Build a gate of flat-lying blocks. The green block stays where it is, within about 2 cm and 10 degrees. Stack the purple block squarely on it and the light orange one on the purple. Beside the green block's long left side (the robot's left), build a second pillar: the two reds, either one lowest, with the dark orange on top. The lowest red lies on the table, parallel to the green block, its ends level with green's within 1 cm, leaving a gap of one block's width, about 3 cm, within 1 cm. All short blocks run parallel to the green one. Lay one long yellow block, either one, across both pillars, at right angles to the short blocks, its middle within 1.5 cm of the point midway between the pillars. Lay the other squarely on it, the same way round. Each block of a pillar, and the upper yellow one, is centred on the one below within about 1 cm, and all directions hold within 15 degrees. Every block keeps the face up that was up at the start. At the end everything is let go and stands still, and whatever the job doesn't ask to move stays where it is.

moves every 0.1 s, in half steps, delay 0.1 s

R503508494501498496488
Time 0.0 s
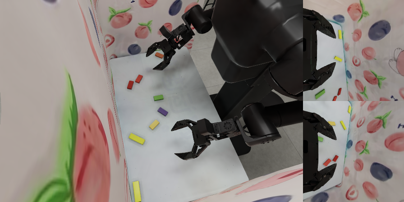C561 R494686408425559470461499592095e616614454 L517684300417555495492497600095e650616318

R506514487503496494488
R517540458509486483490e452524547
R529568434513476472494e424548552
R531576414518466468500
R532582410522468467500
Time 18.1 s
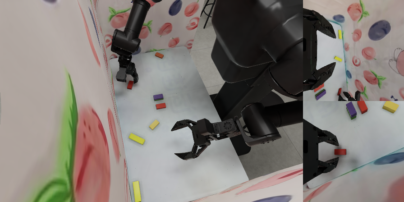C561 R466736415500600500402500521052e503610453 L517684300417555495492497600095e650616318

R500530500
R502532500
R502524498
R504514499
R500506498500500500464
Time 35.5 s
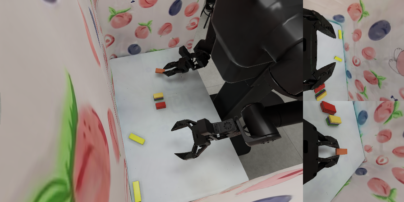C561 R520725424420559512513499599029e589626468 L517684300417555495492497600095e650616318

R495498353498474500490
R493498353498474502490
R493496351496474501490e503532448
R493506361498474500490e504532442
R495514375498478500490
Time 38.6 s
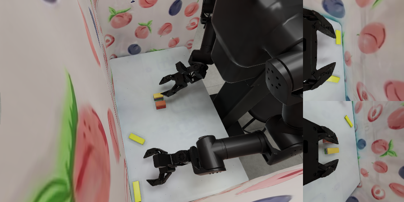C561 R509720398418557495495501600078e585631463 L485725274427567489484499599095e609643296

R444504641501520504507e504472533 L459580408499496492500e407506452
R443510643503520505500e508478524 L467572407497496491500e409498452
R453514636504520503500 L481546434
R455514624504518503500 L488522465
R470508580504512503500 L494510487
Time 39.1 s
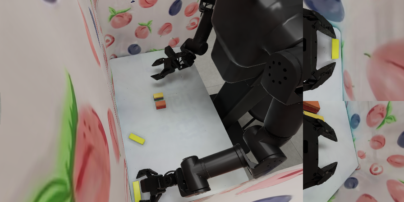C561 R494722431416554509512501599085e583626471 L479740256430571487481500598095e591644289

R484504544502506500500 L497502495
R495502517
R496498510
hold
hold
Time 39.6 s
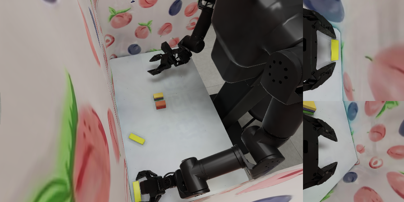C561 R492723437416553512515500599085e582626472 L479740255430571486481500598095e590644289

R501502504
R501502504
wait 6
L500506498
L500512498
L502514498
L502516502
L499516504
L501514504
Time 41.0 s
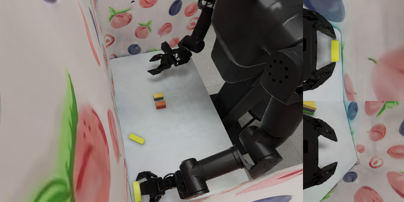C561 R492723437416553512515500599085e582626472 L479743255431571486482501598095e588644289

L499514504
L499516504
L499510504502500500481
L500504502502500500481
L500502502500498500484
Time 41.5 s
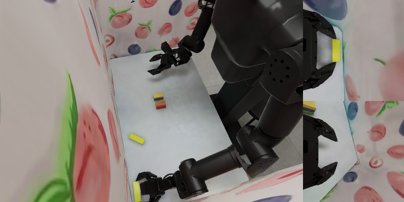C561 R492723437416553512515500599085e582626472 L478745255430571487482500598091e586644289

L502502502500498500486e502496488
L502496502500500500486e509496485
L504490501500502498486
L504488503
L504488501
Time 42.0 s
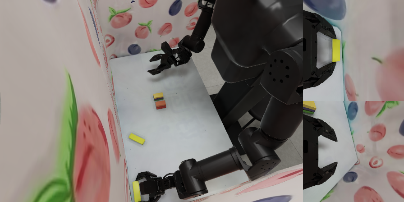C561 R492723437416553512515500599085e582626472 L478744256431571487482500598091e587644287

L506488499
L504488499
L504488501
L504488501
L504490501
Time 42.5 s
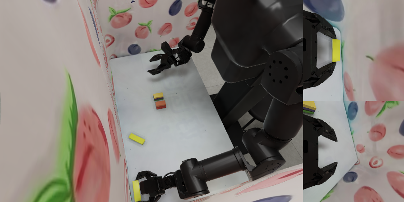C561 R492723437416553512515500599085e582626472 L479740256431571487482500598091e590643287

L504496499
hold
hold
hold
hold
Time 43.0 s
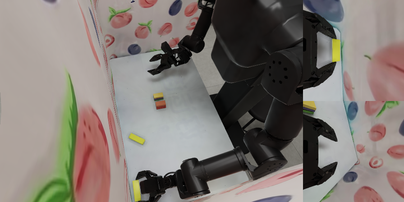C561 R492723437416553512515500599085e582626472 L479740256431571487482500598091e591643287

hold
hold
hold
hold
L498498512
L496498522
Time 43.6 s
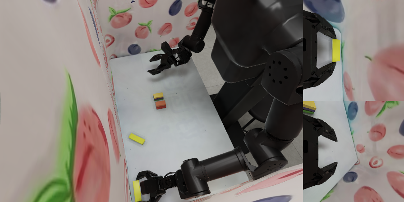C561 R492723437416553512515500599085e582626472 L479740256431571487481500598091e592644288

L495500568500496500490
L492500606500492500490
L492496641
L496492643502496500490
L500488644
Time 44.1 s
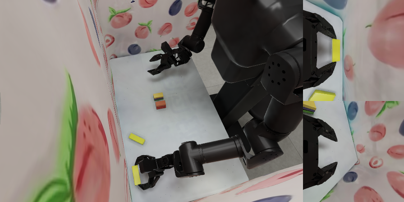C561 R492723437416553512515500599085e582626472 L478738279431570482476502597091e595646298

L502488644504498501490e514506539
L507486637e512502526
L510484634
L514484632
L518486631
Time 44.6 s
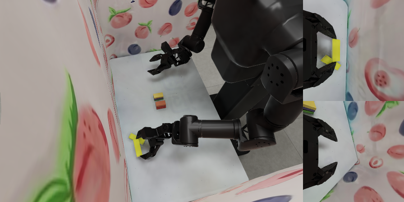C561 R492723437416553512515500599085e582626472 L479734313431570481475501597091e598648309

L523488626e506500523
L526486622502504498490e504500515
L527486614500508500490
L530484613
L541492615502504498490
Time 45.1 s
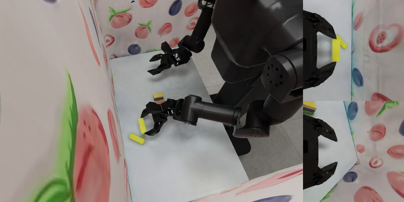C561 R492723437416553512515500599085e582626472 L486730341431570482476501597091e600647317

L544496609e501498516
L549498604502504500490e499500508
L546498599500508502490
L553500594
L561500596
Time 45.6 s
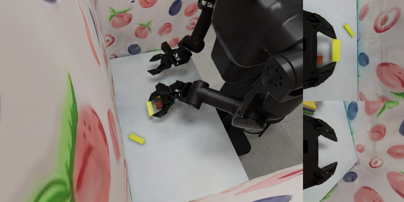C561 R492723437416553512515500599085e582626472 L498729366430570484479500598091e601647323

L561504585e485502506
L554504578
L530508550
L515516529
L500514510
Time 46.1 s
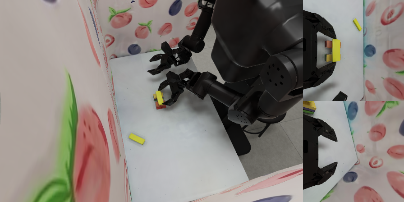C561 R492723437416553512515500599085e582626472 L510732381431571485478500598091e598647326

L495512505
L494506501
L494500501
L496498501
hold
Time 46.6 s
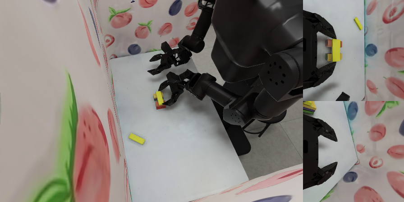C561 R492723437416553512515500599085e582626472 L510733381431571485479500598091e595648325

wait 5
L500502500500502500514
L500504500
L500504500
hold
L500494498e485504483
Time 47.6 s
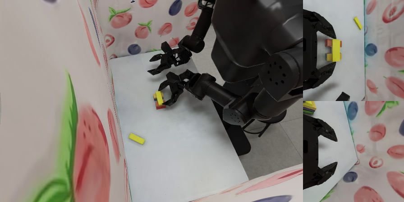C561 R492723437416553512515500599085e582626472 L510734381431571486480500598094e594648325

L500486500e481504479
L494470499
L498462502
L495474491500502498500
L493488483501506496500
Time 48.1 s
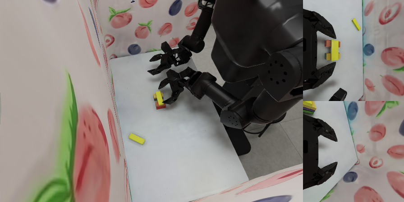C561 R492723437416553512515500599085e582626472 L510728382431571486481500598094e591648317

L473494445498514487500
L456494413497522479500e454496389
L430488385493526479460e434486377
L423490379492532478460
L420498375490532478463
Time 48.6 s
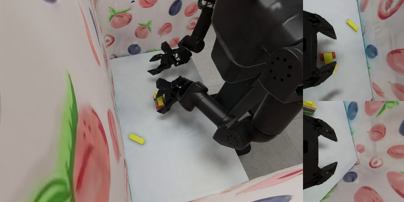C561 R492723437416553512515500599085e582626472 L502729362446584498503505600075e581645298

L421506371487532480478
L422510371485532479493
L425514366481530479500
L429514378481530481500e417456476
L436514388480528484500e423456487
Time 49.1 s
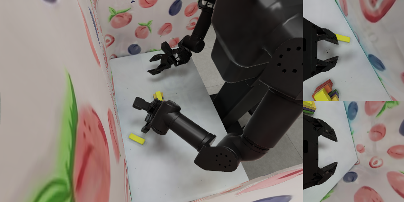C561 R492723437416553512515500599085e582626472 L486733332465594500535513593054e561636283

L459508428488516490500
L474500459493508495500
L494502489498504498500
L497500495
hold
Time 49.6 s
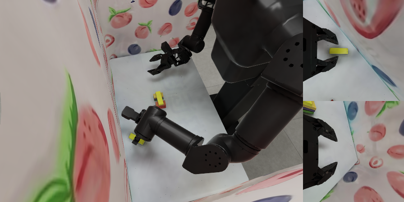C561 R492723437416553512515500599085e582626472 L480735322470595497543516589054e552631282

hold
L502512498
L502524498
L504530499
L504532501
L506526501
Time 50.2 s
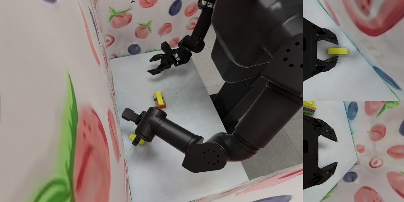C561 R492723437416553512515500599085e582626472 L479739322469595497543516589054e551631283

L506516501
L504508501500500498463
L504504501500500498463
L502500502500500500472
L502498502500500500487
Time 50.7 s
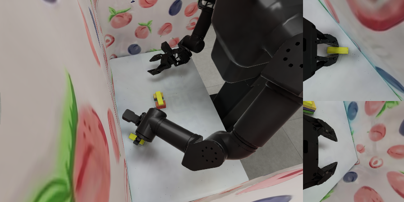C561 R492723437416553512515500599085e582626472 L480741321470595497543516589031e551632284

L502482500500500500487
L502466500500500498487
L498464498
L494466497
L497480495
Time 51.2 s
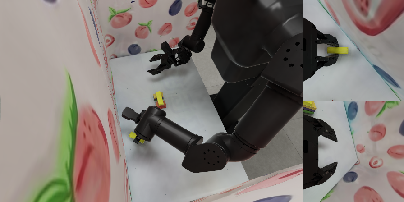C561 R492723437416553512515500599085e582626472 L481735322471596497543516589031e551631282

L497492495
L499498496
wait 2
L505488507500504502490
L509480516500508502490
L529460554500524500490
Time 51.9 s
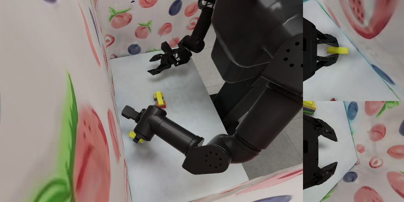C561 R492723437416553512515500599085e582626472 L481732323469595498545516588031e551630281

L549446583500536498490
L556442611502546500490
L559448616500550502490
L564470623500552500490
L562488624502550500490
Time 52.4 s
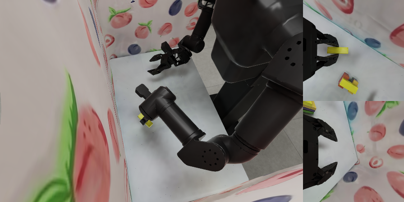C561 R492723437416553512515500599085e582626472 L495720349472595509575516564031e548629283

L565500621500550500490
L569504621500552500490
L562506610500548500490
L556510601500544500490
L535516567500530500490
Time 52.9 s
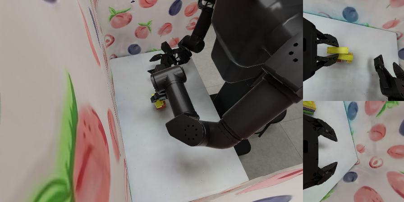C561 R492723437416553512515500599085e582626472 L511721377478595521595516527031e541629294

L521520534500516500490
L507520507
L503516505
L500510502
L502504502
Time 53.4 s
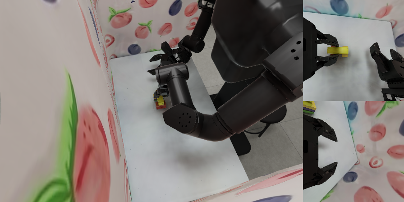C561 R492723437416553512515500599085e582626472 L513725381480595522597516521031e538628299

hold
hold
hold
hold
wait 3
L500502500500500500514
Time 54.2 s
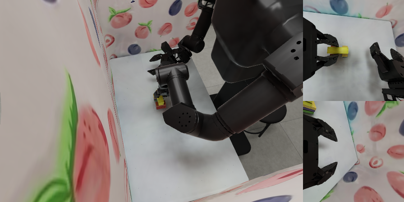C561 R492723437416553512515500599085e582626472 L513725382480595522597516520031e538628300

L500504500500500500514
L500504500500500500511
L502502500500500500505
L505490497500494500500
L508480491500490498500
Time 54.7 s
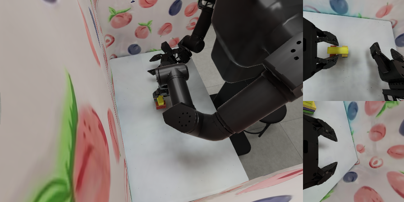C561 R492723437416553512515500599085e582626472 L513725381479595522596516522043e541630299

L518460477503472494500
L523444461503456492500
L535448459508444489540
L538456456510438490540e607552480
L545482451510436490533e599534466
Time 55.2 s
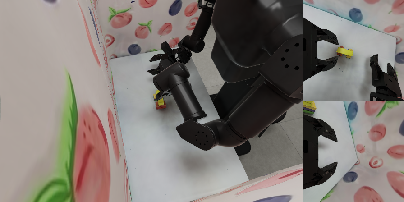C561 R492723437416553512515500599085e582626472 L520712373477596517582509557069e556638295

L538500446510438491516
L543506450510444491506
L539504452507448493500
L528502468505466495500
L519502483503484496500
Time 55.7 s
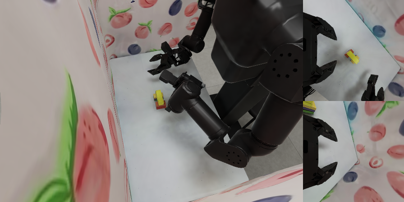C561 R492723437416553512515500599085e582626472 L527712361475596512547501588085e577643287

L505500493502492500500
L503500494
L503500496
hold
hold
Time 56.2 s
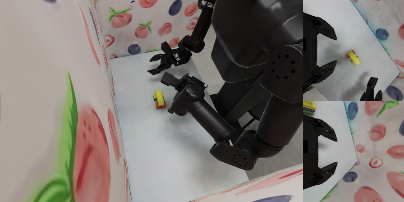C561 R492723437416553512515500599085e582626472 L528712361475596512544500590085e580643286

hold
hold
hold
hold
hold
hold
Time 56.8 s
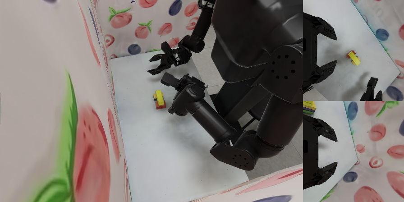C561 R492723437416553512515500599085e582626472 L528712361475596512544500590085e580643286

hold
hold
hold
hold
hold
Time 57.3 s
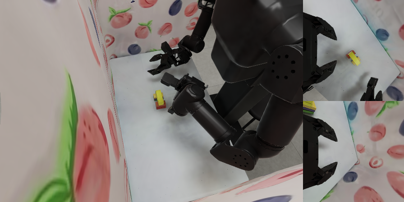C561 R492723437416553512515500599085e582626472 L528712361475596512544500590085e580643286

hold
hold
hold
hold
hold
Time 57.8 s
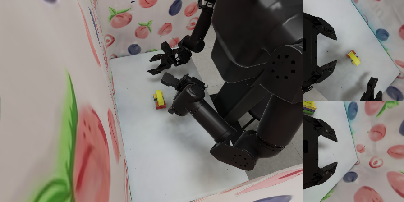C561 R492723437416553512515500599085e582626472 L528712361475596512544500590085e580643286

done
